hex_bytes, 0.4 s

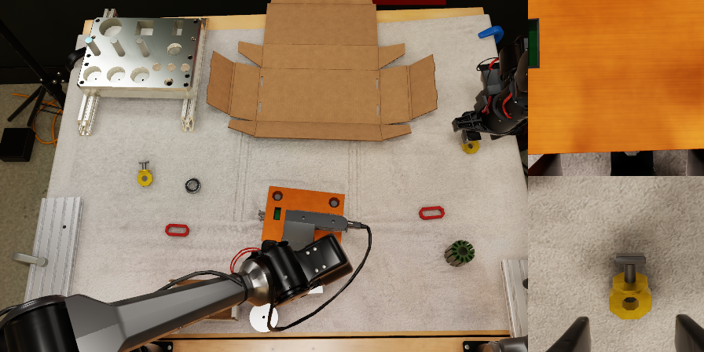R 356 793 392, -1 100 8, 99 0 12, 46. L 6 802 174, 4 91 40, 99 2 -14, 66. Camera 853, -6 93 37, 100 7 0

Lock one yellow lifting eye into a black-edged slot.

8008008008008008008A67F77F27E080080080056F
